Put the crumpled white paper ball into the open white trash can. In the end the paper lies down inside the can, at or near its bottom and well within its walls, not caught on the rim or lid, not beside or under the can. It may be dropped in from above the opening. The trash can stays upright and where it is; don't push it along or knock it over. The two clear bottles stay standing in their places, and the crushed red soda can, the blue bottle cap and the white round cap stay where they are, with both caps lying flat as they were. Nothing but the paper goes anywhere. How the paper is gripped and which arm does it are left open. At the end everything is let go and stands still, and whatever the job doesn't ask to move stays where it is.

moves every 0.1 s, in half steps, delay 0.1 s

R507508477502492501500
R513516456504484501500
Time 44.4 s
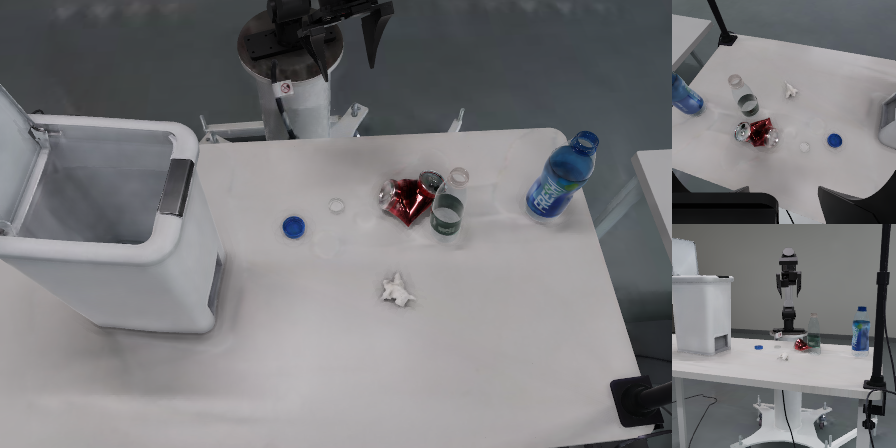C562 R507659401526569432406501465074

R522526429503474503500
R525540415503468503500
R526544414503464503500
R521530442501472503500
R519526441498472499500
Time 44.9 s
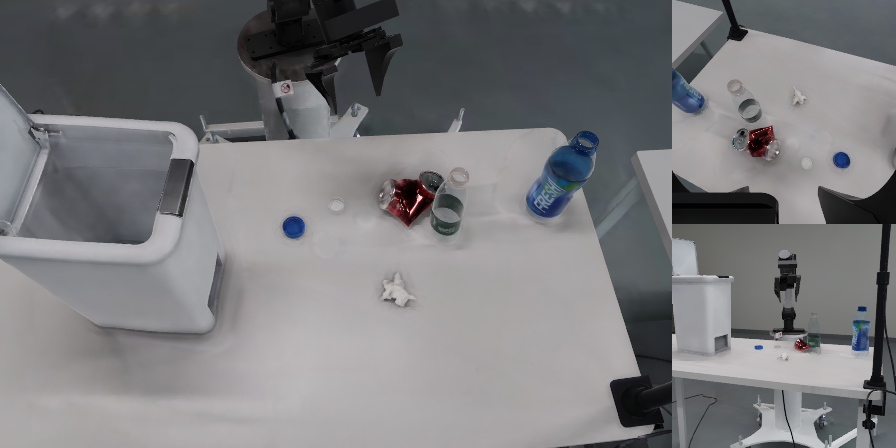C562 R511664387535571439412502452074

R519528437496470499500
R520538418496466499500
R515538437498474499500
R515542441498472499500
R513542441496470499500
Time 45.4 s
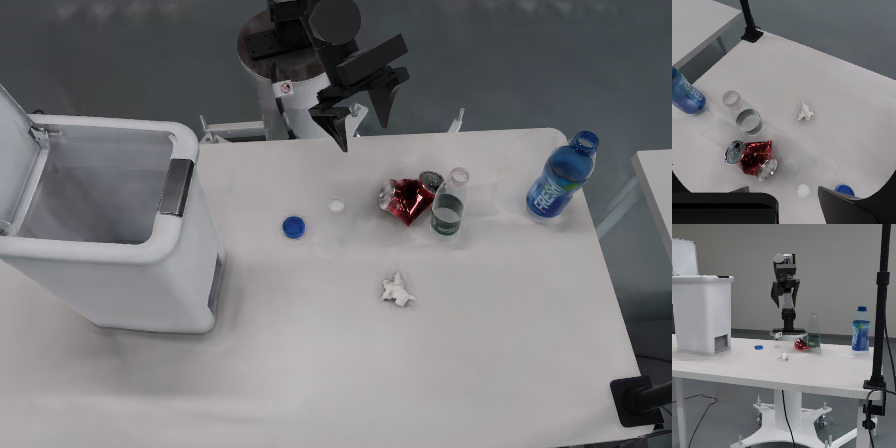C562 R513670376544570444420502440074

R514544422493466495500
R507540440495474496500
R505550444496472494500
R508550443492470493500
R508552426489466489500
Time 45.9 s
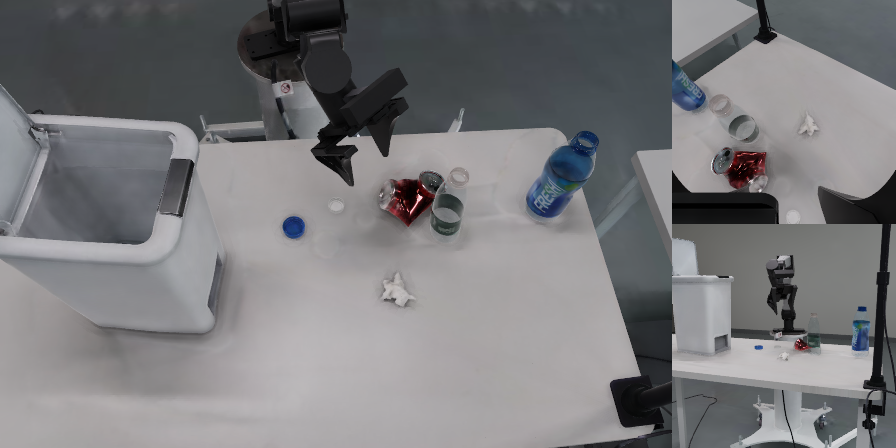C562 R515676363555566449431502428074

R503562422488466487500
R500568425487464484500
R500558440489468485500
R500558442486466481500
R500558440485464479500
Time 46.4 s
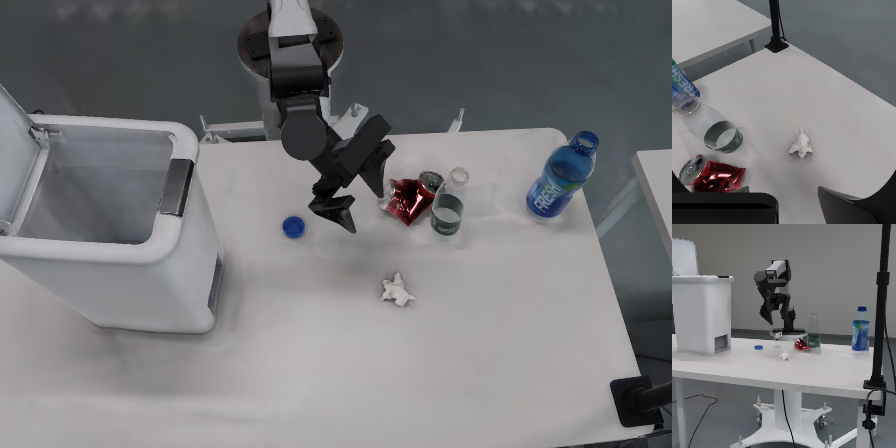C562 R514686349568558456444502417074

R500552451487468480500
R498560456489470478500
R500560468491472479500
R503554467491474479500
R500552472492478482500
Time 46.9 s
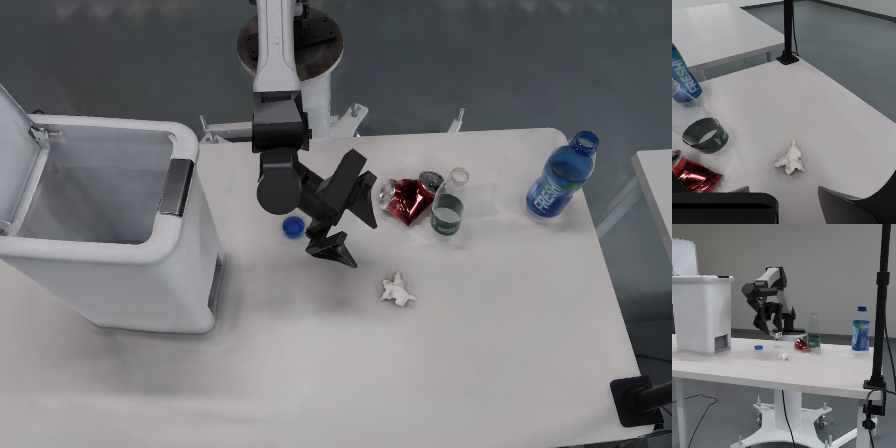C562 R513695338581545464459501409074

R503548482495482485500
R504542489496484488500
R506540491499488491500
R505540493499490491500
R504542495501492492500
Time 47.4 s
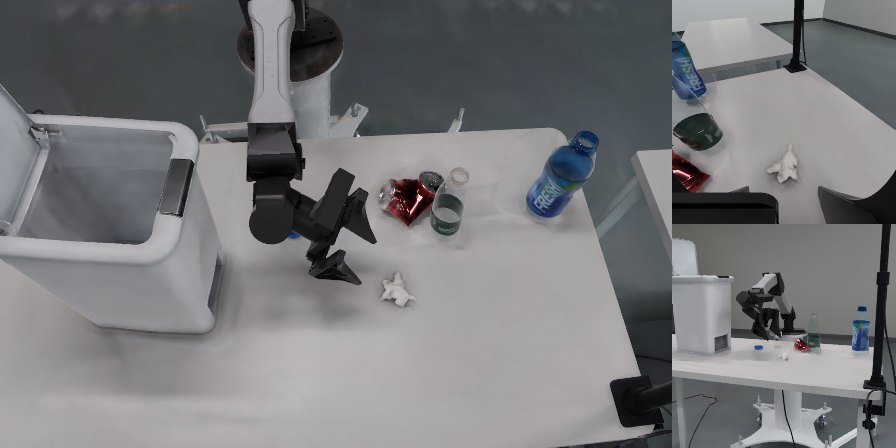C562 R514699335587538469466500406074

R501546496502492494500
R500546494502492494500
R500542496502494494500
R497540503506496496500
R496536505505496498500
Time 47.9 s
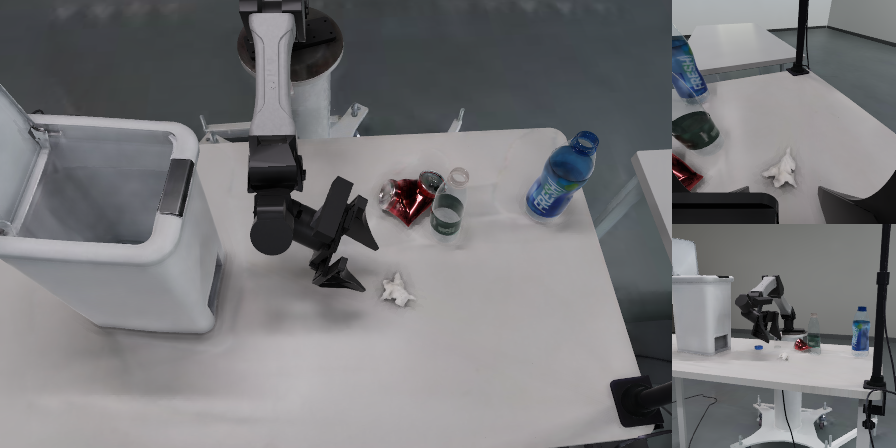C562 R516701333589536471469499405074

R496534505505498498500
R494536504507498499500
R494536504507498499500
R494534504507498499500
R493524506506500500500
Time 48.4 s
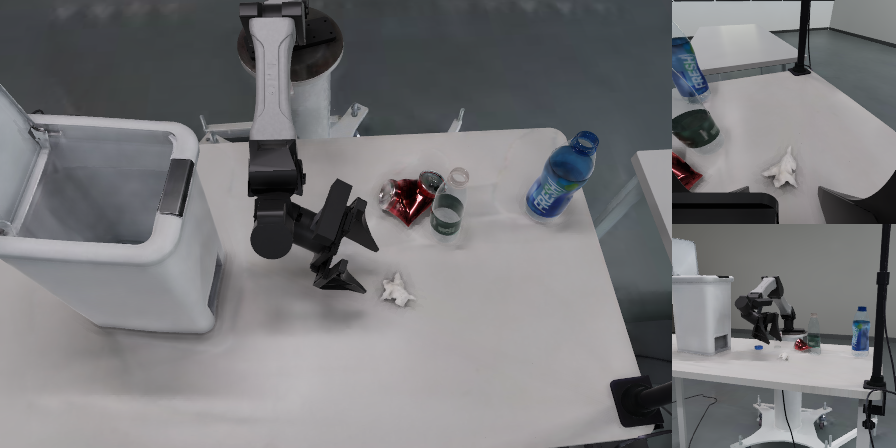C562 R516704333589535472470500405074

R496508505
R500496504
R503494503
R503494503
R501494503
